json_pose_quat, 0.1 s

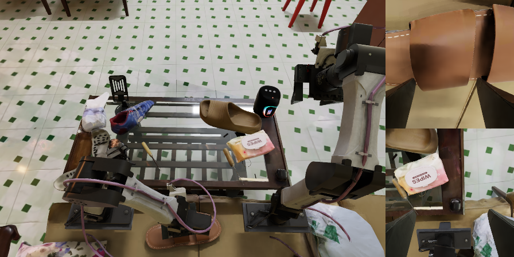R 274 -356 420, 51 -1 -86, -2 -100 0, 87. L -51 30 62, 16 0 -99, 15 -99 3, 75. Camera -177 0 948, 54 -1 -84, 1 -100 2
{"right": {"position": [0.274, -0.356, 0.420], "rotation": [0.001, 0.965, -0.012, 0.262], "gripper": 0.087}, "left": {"position": [-0.051, 0.030, 0.062], "rotation": [0.007, 0.994, 0.075, 0.078], "gripper": 0.075}}

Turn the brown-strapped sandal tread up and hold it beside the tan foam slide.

{"left": {"position": [-0.042, 0.032, 0.049], "rotation": [-0.004, 0.993, 0.073, 0.093], "gripper": 0.074}}
